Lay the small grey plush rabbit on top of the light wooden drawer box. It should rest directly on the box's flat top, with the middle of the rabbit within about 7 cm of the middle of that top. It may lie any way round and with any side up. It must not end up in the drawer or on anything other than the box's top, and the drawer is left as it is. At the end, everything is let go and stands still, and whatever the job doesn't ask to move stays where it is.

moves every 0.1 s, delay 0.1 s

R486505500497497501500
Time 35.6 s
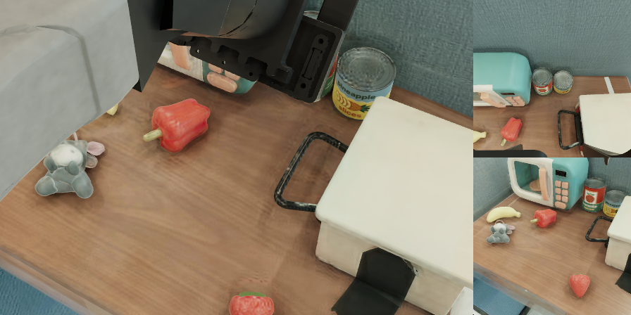C556 R505599342535569564588500452075

R471510500493494502500
R464513499491492503500
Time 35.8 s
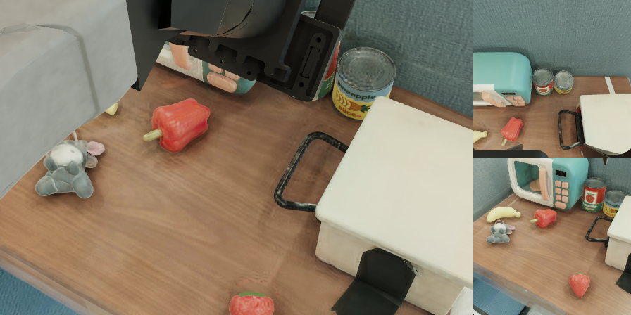C556 R502599344532569565590500455074

R460519494488492504500
R461524489486494504500
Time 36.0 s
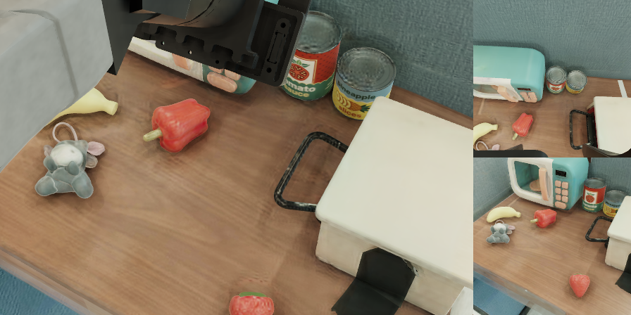C556 R495600345527571565592499462074

R464525487485495504500
R464530486484495504500
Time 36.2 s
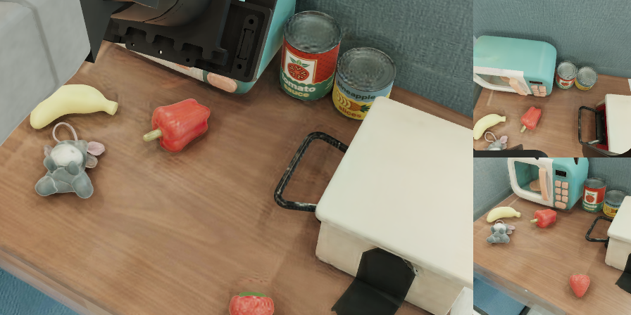C556 R490601345524572565594499466074

R464535485482496504500
R467537485482496504500
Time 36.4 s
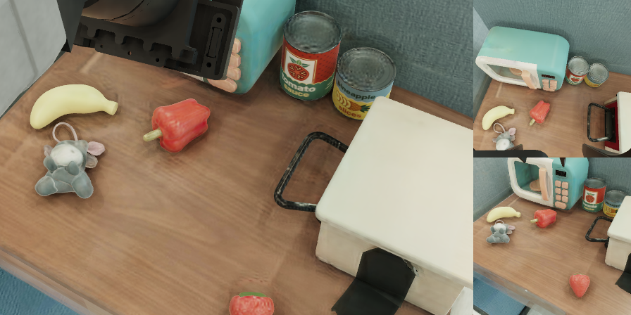C556 R483602345520575563596499472074

R467545484480495504500
R468550483478495504500
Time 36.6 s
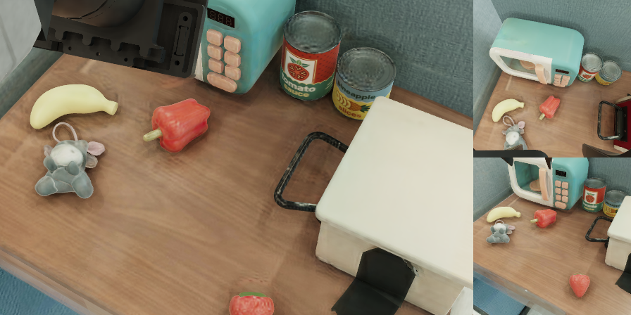C556 R477604346516577562597499477074

R470551482478496504500
R471553482478495503500
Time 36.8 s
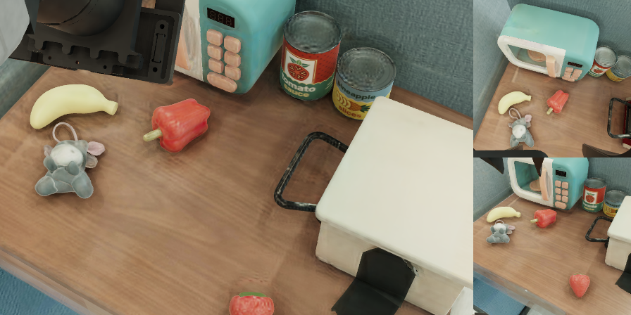C556 R472609346511581557598499482074

R474552482479495502500
R476550483480495502500
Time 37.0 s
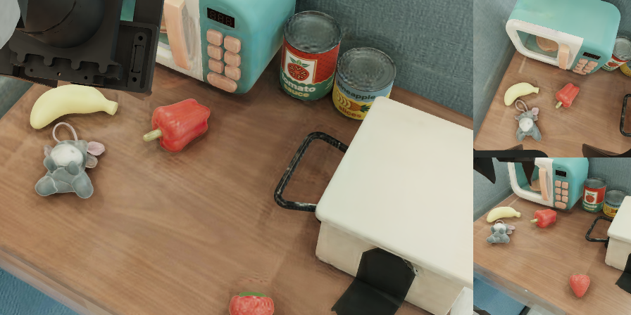C556 R467614345508585552599499486074

R484540484484498501500
R488536485486498501500
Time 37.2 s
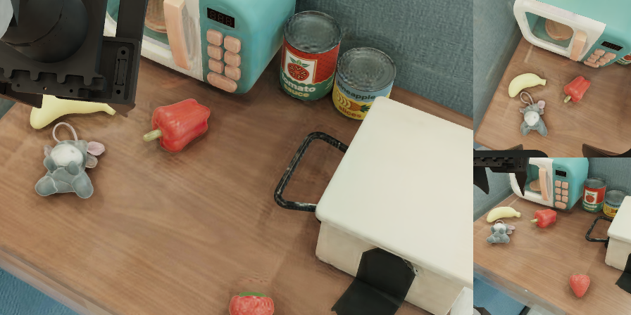C556 R464619344506588547599499489074

R490533487487498501500
R490534488487498501500
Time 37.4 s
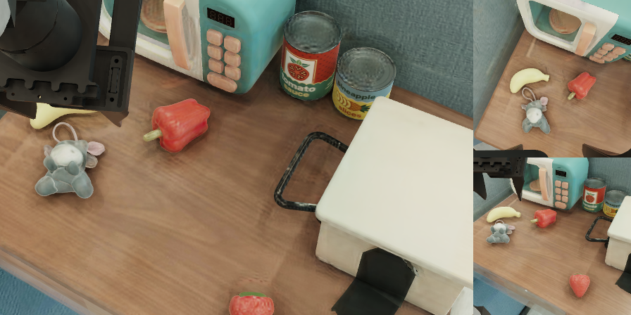C556 R463621344506589545600499490074

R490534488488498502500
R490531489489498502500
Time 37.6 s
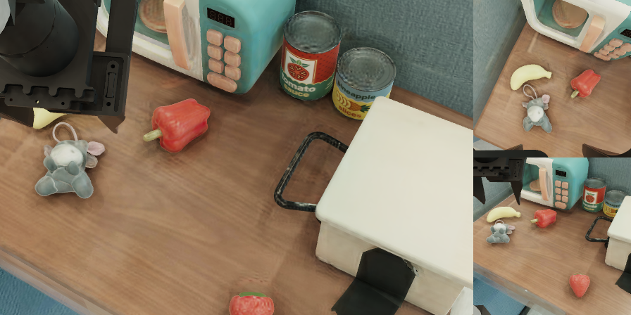C556 R462624343505591542600498492074

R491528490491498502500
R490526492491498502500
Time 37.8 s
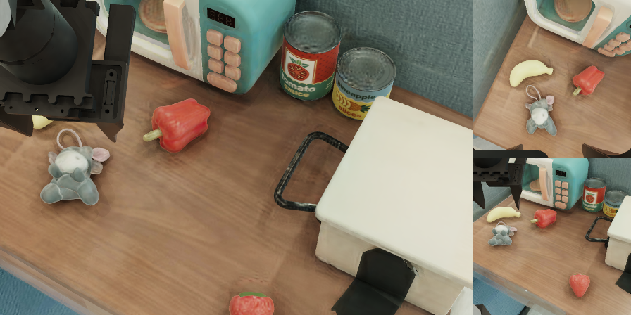C556 R461625343505591540600498493074

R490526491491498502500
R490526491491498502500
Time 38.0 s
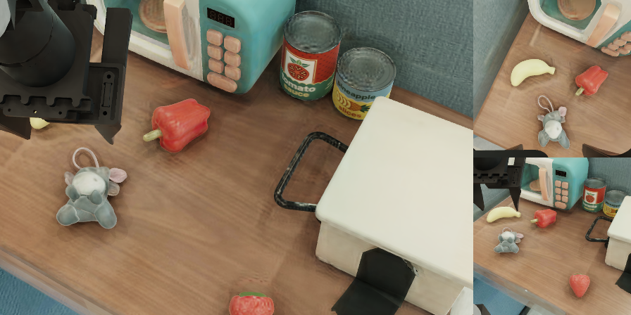C556 R460627343504592539600498494074

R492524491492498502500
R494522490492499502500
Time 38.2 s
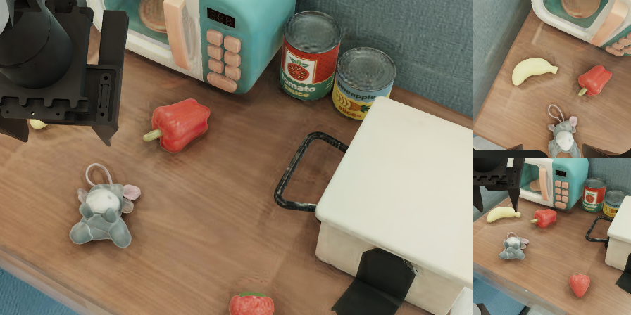C556 R460628343504592539600498495074

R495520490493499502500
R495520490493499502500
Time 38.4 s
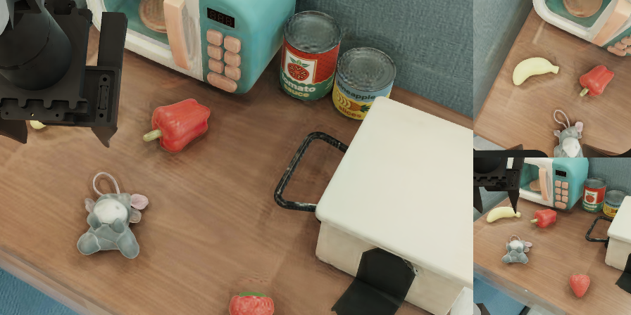C556 R459628343504592539600498495074

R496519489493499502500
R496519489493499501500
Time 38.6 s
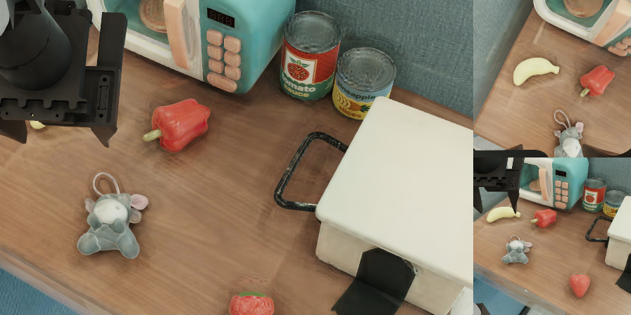C556 R459629343503592538600499495074

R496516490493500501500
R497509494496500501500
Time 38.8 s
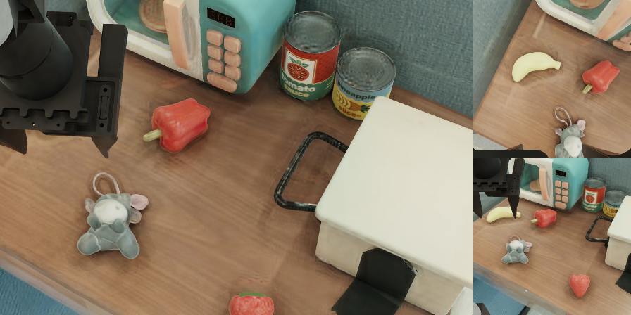C556 R459632341503594534600499496074

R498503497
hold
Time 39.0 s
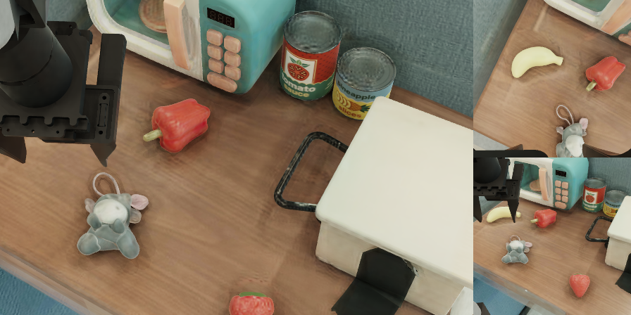C556 R458633341502594533600499496074

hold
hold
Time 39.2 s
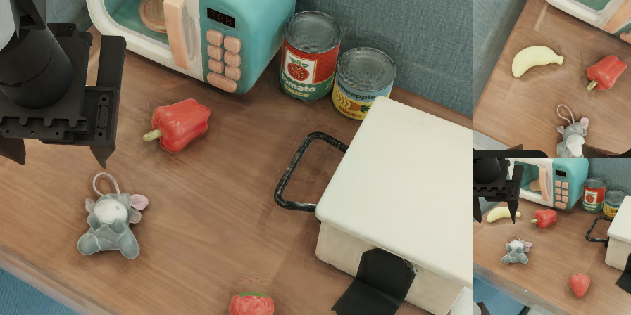C556 R458633341502594533600500496074

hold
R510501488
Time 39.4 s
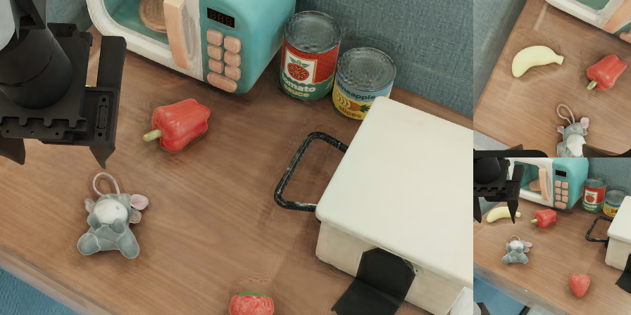C556 R458633341502594533600500495074

R520503477
R524501473500498499500
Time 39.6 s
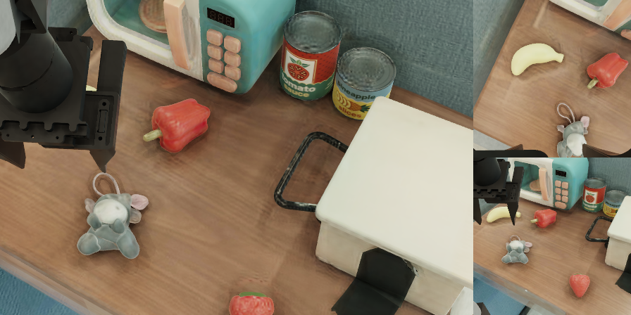C556 R459635337501595530600500494074

R523506484503497499500
R516513494504495499500
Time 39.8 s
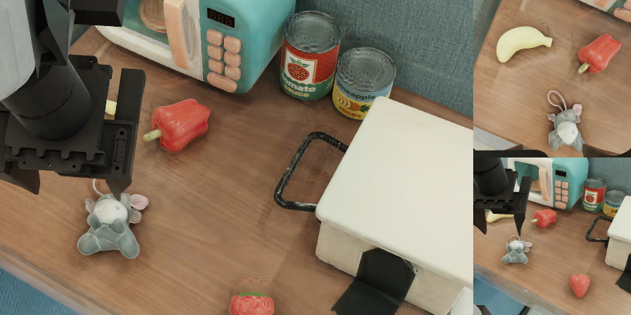C556 R464636333502595530600500493074

R512520497503495499500
R511517502504496499500
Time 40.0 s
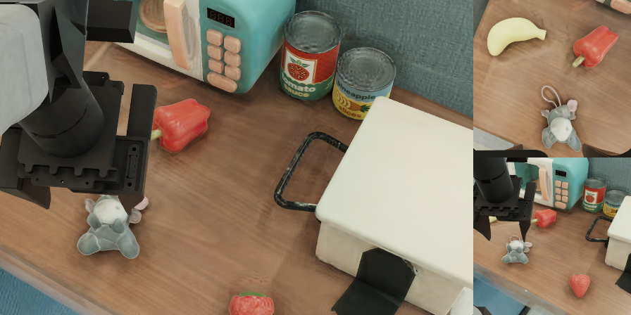C556 R465641330501596528600500494074

R508511511506496499500
R507508515506497499500
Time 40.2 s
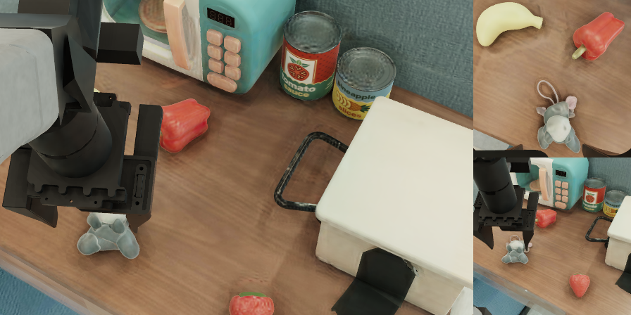C556 R466643329501596529600501494074

R505508515505497499500
R505510512503497499500
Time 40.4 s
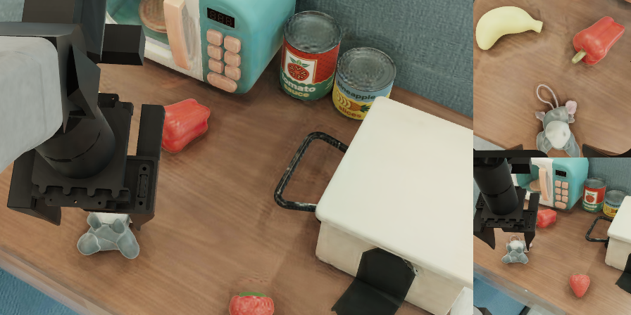C556 R466644331501595531600501495074

R505510509502498498500
R505509508502498498500
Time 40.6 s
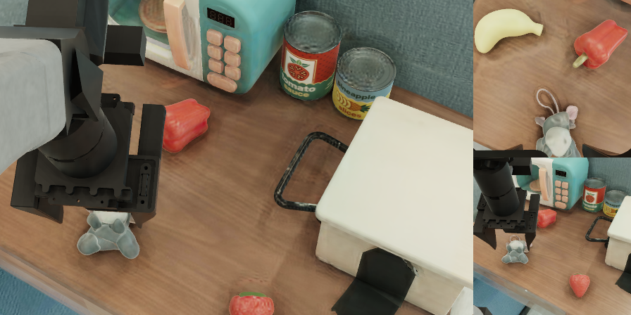C556 R466646332501595531600501495074

R505508508502498498500
R505508508502498498500
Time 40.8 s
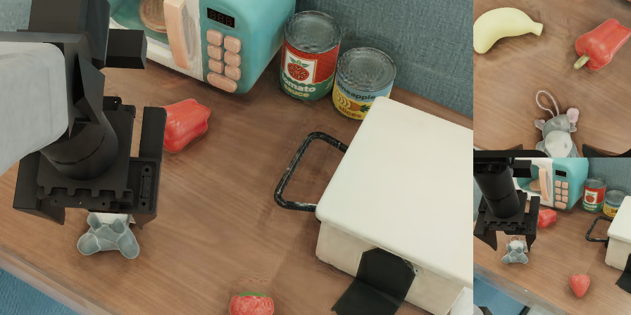C556 R466647332501595531600501495074

R505506507502498498493
R505503506502498498493
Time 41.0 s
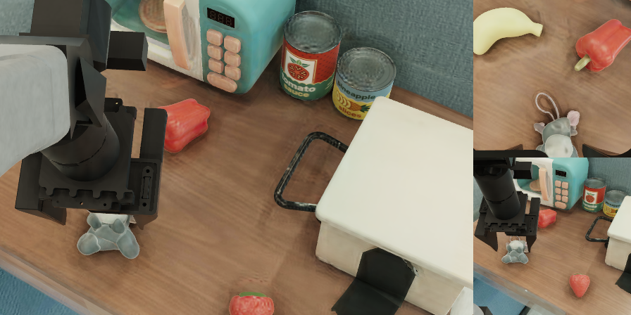C556 R466648333501595532600501495070

R505501505501498498487
R505500504501498498487
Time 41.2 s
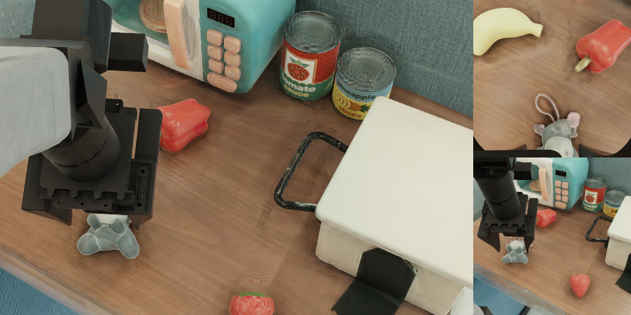C556 R466649333501595532600501495063

R505500504501498499487
R505500504501498499487
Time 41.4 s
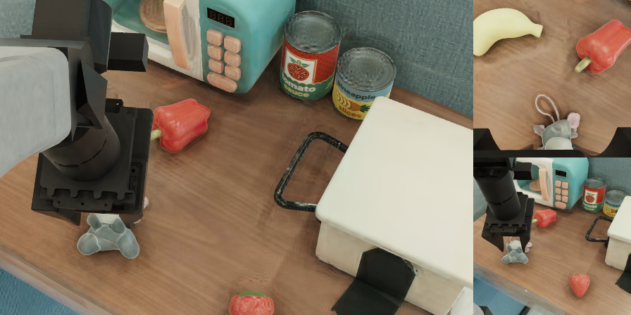C556 R466649333501595532600501496049

R505500503501499499487
R503500503501499499487
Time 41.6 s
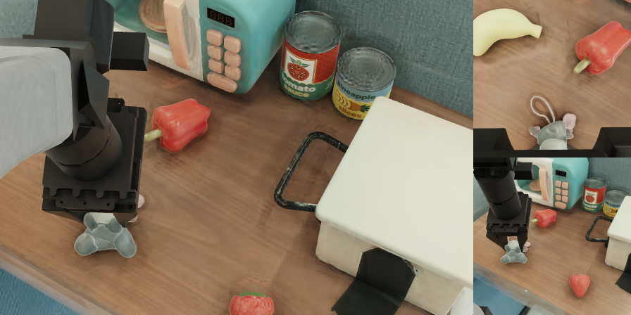C556 R467649334501595532600500496036

R501499502501499499487
R501499501500500499487
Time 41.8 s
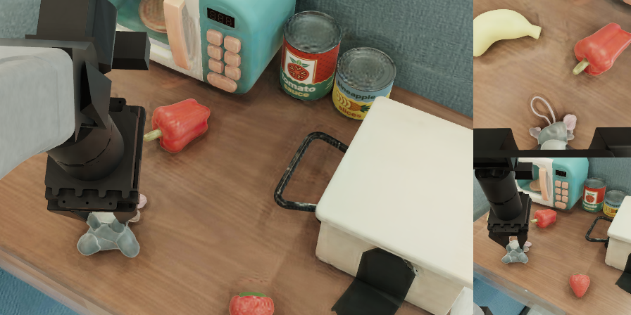C556 R467649334501594533600500497024

R501500501500500500487
R501500501500500500493
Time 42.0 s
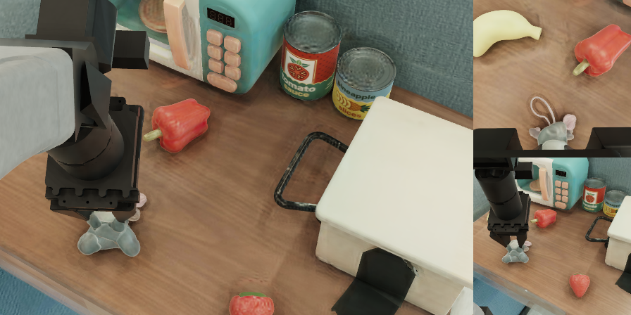C556 R467649334501595533600500497022

R500499501500500500488
R500499501500500500493
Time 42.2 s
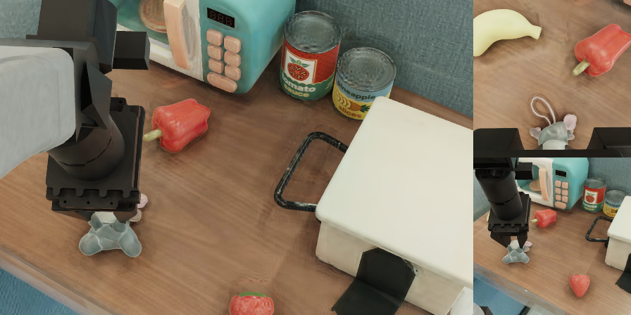C556 R467649334501595532600500497022

R500499501500500500493
R500499501500500500493
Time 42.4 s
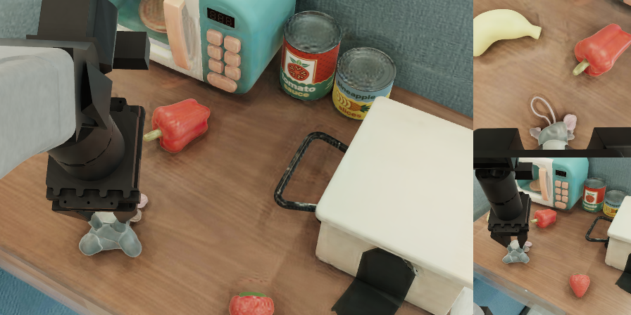C556 R467649334501595532600500497022

hold
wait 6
R501480500
